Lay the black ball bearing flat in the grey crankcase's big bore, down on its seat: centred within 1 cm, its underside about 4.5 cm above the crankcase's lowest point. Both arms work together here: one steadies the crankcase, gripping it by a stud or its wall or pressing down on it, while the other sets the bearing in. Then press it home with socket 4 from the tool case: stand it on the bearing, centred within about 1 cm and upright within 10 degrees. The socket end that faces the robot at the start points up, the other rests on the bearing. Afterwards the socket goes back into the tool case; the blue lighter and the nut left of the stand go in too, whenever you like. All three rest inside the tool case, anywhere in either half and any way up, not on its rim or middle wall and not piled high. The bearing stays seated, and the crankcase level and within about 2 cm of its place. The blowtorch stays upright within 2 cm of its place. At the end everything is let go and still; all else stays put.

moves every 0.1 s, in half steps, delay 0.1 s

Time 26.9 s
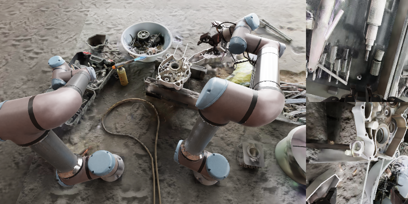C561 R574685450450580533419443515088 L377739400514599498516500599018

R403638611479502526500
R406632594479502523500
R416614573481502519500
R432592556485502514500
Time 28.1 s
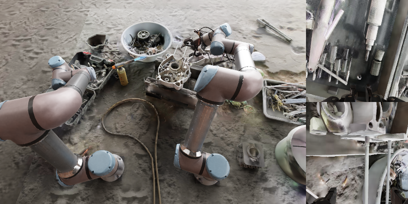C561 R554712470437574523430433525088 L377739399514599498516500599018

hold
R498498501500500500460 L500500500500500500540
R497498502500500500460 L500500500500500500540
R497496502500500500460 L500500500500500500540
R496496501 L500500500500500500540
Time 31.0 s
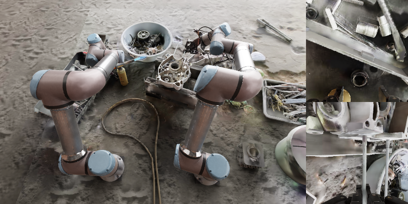C561 R554711471437574523430433525008 L424741449521598500502500600060

hold
L506530501
L519588500
L527618497
L523606495
L516576495
L509544496
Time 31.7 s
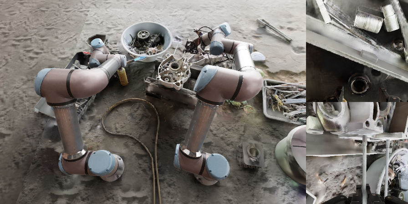C561 R554711471437574523430433525008 L426752450521598500502499600060

L505524497
L502510496
hold
L499496498
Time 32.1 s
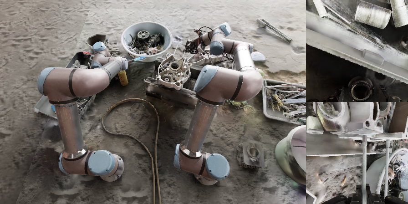C561 R554711471437574523430433525008 L427757449521598500502500600060

L497492499
L498492501
L498492501
L499492503
L498492504
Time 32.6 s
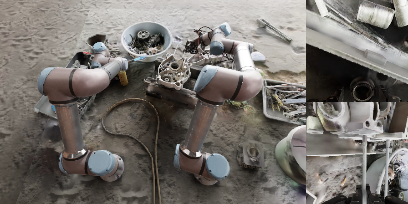C561 R554711471437574523430433525008 L427757449521598499502500600060

L499494503
hold
hold
hold
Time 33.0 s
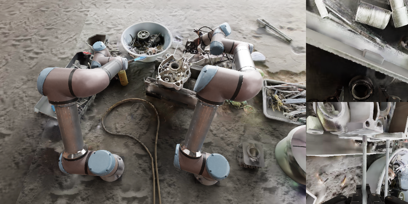C561 R554711471437574523430433525008 L427756449521598500502500600060

hold
hold
L500502500500500500460
L500502500500500500460
L500502500498500501460
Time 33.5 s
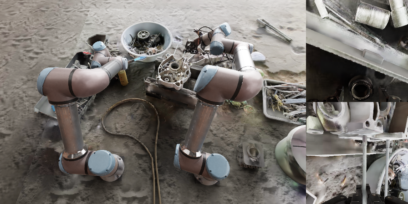C561 R554711471437574523430433525008 L427755449521598500502500600060

hold
L497490499498500501460
L494478499500500500460
L493468500500500500460
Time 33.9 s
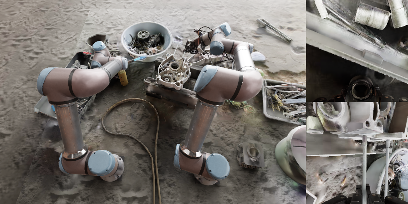C561 R554711471437574523430433525008 L427755449521598499502500600044

L493466500500500500460
L494470502
L496480501
L498486501
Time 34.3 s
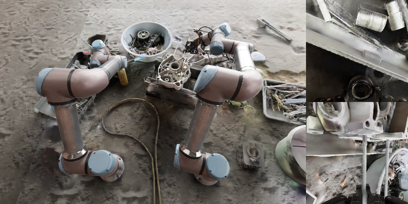C561 R554711471437574523430433525008 L426752449521598499502500600044

L498490501
L498494501
hold
hold
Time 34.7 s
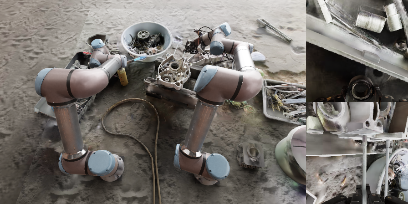C561 R554711471437574523430433525008 L426751449521598499502500600044

hold
L503492505
L509464518500502500490
L517420534
L528366551500506500490
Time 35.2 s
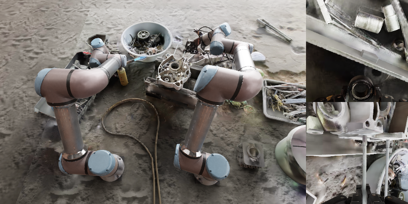C561 R554711471437574523430433525008 L426749450521598499502500600044

L538310559500508500490
L547262558500508500490
L539304542500506500490
L541278530500506500490
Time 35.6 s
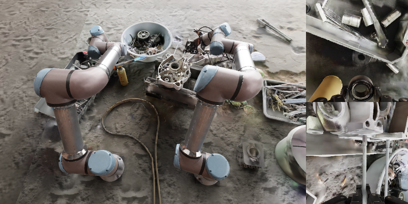C561 R554711471437574523430433525008 L430729457521598499505500600044

L542260513500508500490
L544234495500508500490
L534286490500506500490
L533286474500506500490
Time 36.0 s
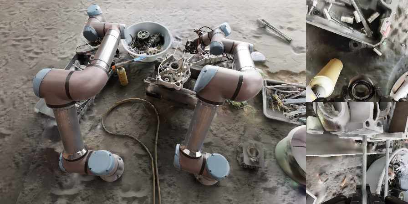C561 R554711471437574523430433525008 L434701459521598498508500600044

L528302463
L525318458500506500490
L520352461
L515400471
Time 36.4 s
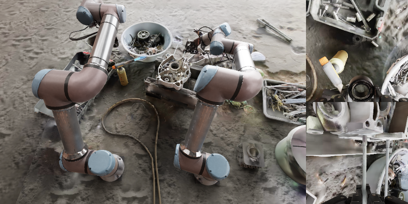C561 R554711471437574523430433525008 L438677456521598498510500600044

L510442482
L508470490
L504486495
L503494498
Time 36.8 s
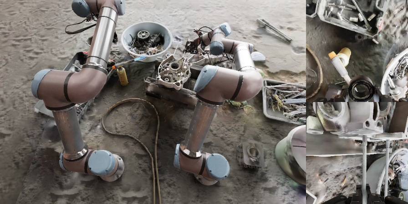C561 R554711471437574523430433525008 L439667453521598498511500599044

hold
hold
hold
L528508503500506500490
L600528507500518500490
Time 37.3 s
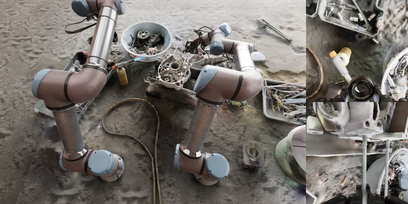C561 R554711471437574523430433525008 L439667453521598498511500599044

L703554504500536500490
L814584492500556500490
L777578489498550501490
L711560487498538501490
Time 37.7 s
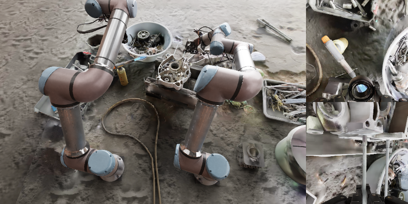C561 R554711471437574523430433525008 L454670453520598496520499598044

L757572462498546501490
L693556467500534500490
L774578434500550500490
L714564444500540500490
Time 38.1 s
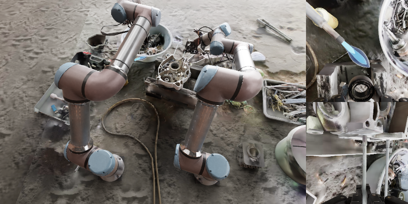C561 R554711471437574523430433525008 L488678450519598492541500591044

L761578414500548500490
L697560429498538501490
L711566413498540501490
L677556421498534501490
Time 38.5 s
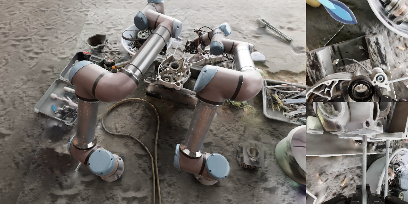C561 R554711471437574523430433525008 L517686442517598489557499582044

L632544438498524501490
L585532459500516500490
L545522478500508500490
L521514489
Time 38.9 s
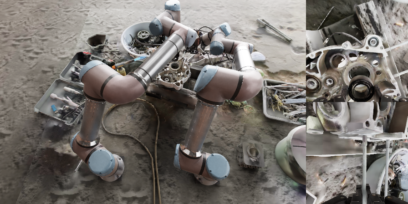C561 R554711471437574523430433525008 L534690434516598487566500575044

L508512495
L503508498
L502506499
hold
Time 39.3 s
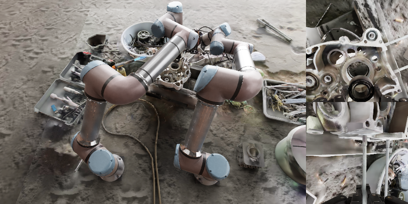C561 R554711471437574523430433525008 L536692433515598487567500574044

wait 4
L497528502
L494580502500498500490
L490608499500496500490
L490594499
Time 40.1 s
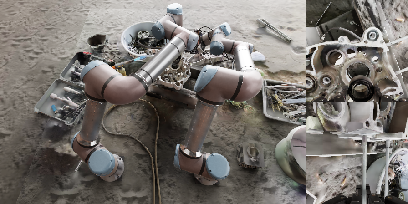C561 R554711471437574523430433525008 L536694433515598486567500574044

L492566498
L494534499
L496512498
L497502499
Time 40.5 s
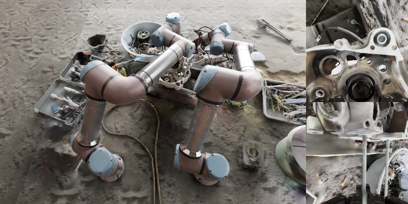C561 R554711471437574523430433525008 L535705433515598486566500575044

hold
hold
hold
hold
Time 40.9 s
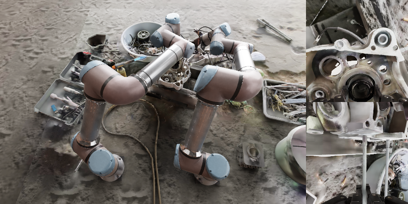C561 R554711471437574523430433525008 L535706433516598487565499576044

hold
L498498501498500501514
L498498501498500501508
L500486500498500501508
L500474500498500501508
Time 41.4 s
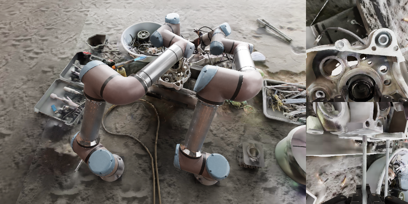C561 R554711471437574523430433525008 L535706433516598487565500576044

L503464501500500500507
L503456501
L503450501
L503446501
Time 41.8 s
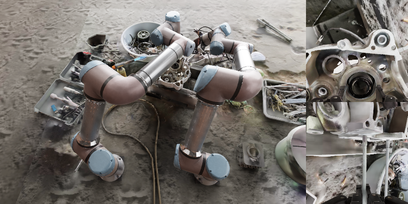C561 R554711471437574523430433525008 L535703433515598486565500576051

L502448499
L500458500
L500470500
L502480499
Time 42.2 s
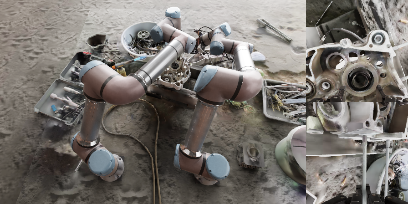C561 R554711471437574523430433525008 L535698433516598486565500576051

L503486501
L503490501
L503492501
L500494500
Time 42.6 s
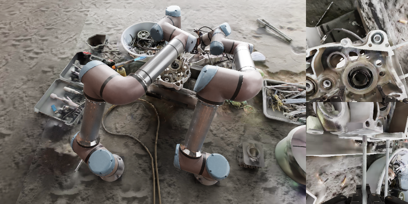C561 R554711471437574523430433525008 L535696433516598487565500576051

L500498500
hold
hold
hold
